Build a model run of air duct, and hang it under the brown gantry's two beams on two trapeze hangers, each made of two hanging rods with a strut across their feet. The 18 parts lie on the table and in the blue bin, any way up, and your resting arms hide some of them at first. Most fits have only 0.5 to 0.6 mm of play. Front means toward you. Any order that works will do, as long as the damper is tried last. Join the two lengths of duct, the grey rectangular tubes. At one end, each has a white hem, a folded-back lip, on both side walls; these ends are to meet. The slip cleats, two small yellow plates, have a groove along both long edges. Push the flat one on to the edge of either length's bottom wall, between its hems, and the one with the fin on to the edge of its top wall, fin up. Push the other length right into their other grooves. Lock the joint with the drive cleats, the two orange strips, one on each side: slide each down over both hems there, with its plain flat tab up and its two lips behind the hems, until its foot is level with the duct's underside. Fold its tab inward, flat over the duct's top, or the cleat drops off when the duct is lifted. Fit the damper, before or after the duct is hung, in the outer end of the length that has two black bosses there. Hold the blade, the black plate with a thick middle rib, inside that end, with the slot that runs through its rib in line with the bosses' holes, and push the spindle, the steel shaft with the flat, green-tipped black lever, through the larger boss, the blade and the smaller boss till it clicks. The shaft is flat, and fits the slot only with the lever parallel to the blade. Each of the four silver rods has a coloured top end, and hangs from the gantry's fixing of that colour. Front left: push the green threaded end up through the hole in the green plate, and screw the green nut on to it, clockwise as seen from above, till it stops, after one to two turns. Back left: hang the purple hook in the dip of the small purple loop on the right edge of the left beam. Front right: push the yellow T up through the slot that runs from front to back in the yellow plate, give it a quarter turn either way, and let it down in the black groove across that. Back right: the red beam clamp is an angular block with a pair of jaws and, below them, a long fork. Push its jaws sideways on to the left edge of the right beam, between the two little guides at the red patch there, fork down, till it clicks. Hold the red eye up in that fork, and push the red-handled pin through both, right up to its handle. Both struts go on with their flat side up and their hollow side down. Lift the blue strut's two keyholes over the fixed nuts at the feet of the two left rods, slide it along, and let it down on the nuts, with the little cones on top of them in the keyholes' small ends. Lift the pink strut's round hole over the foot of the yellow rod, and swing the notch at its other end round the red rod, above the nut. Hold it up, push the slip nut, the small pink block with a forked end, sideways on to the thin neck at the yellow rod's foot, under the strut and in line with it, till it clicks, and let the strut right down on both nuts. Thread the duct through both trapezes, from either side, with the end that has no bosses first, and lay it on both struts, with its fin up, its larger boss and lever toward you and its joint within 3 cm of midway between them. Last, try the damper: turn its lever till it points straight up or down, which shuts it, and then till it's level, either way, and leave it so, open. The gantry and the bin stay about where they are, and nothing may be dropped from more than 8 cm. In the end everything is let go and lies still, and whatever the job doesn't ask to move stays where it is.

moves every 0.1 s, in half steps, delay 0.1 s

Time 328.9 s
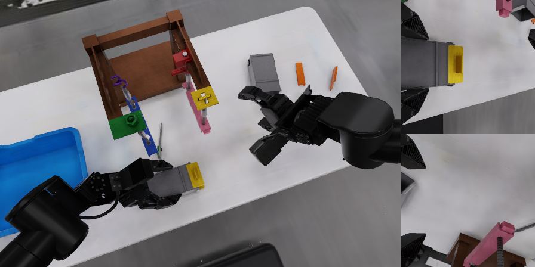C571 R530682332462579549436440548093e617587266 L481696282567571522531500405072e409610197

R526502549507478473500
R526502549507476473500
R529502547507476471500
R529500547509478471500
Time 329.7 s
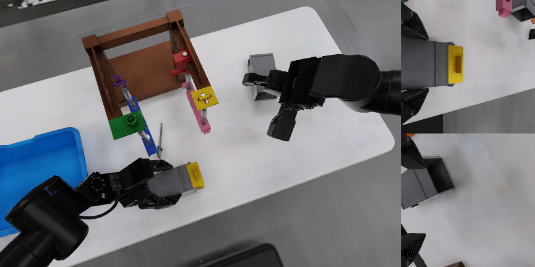C571 R539683350480586546405471514093e608581275 L481696282567571522531500405072e409610197

R526502542506480475500
R520498530504488482500
R515498524502490486500
R514500521504490487500e485504506
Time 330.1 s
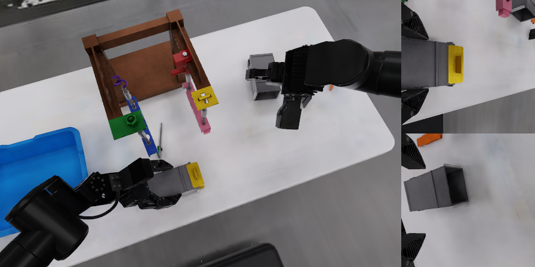C571 R543684356488587547401486500093e602579278 L481696282567571522531500405072e409610197

R512500521504492489500e488506504
R510502516501492492500
R507500517502492492500
R506498513502496494500
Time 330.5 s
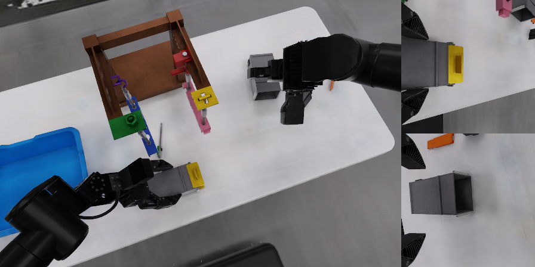C571 R545684360492587548400494493093e599579279 L481696282567571522531500405072e409610197

R506502508502496494500
R508500513502494492500
R507500511502494494500
R504498508
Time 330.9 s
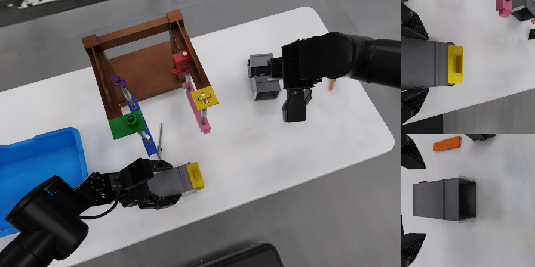C571 R547684362494587549401499489093e597579280 L481696282567571522531500405072e409610197

hold
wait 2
R503508505
R502516507
R502538513501502498500
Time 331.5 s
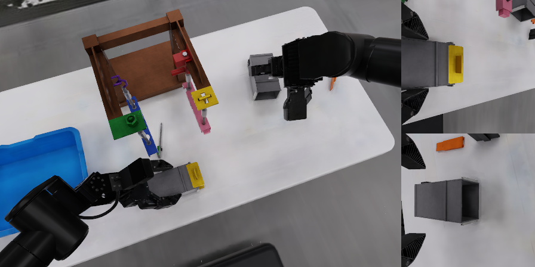C571 R547685363494587549401500488093e596579281 L481696282567571522531500405072e409610197

R500550519
R503536511
R506530513
R503532516
